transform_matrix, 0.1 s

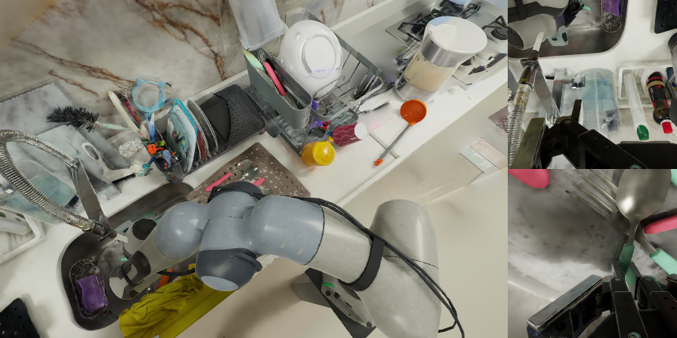R 495 281 17, 17 47 -87, -86 49 10, 11. L 346 352 594, 48 2 -88, 2 100 3, 87. Camera 131 -47 1014, 36 -26 -90, -58 -81 0
right matrix: -0.477 -0.863 0.167 0.495 -0.731 0.495 0.470 0.281 -0.488 0.102 -0.867 0.017; gripper: 0.011
left matrix: -0.876 0.020 0.482 0.346 0.031 0.999 0.016 0.352 -0.481 0.029 -0.876 0.594; gripper: 0.087

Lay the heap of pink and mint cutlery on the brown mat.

right matrix: -0.485 -0.866 0.122 0.492 -0.728 0.477 0.493 0.274 -0.485 0.150 -0.862 0.044; gripper: 0.000
left gripper: 0.088
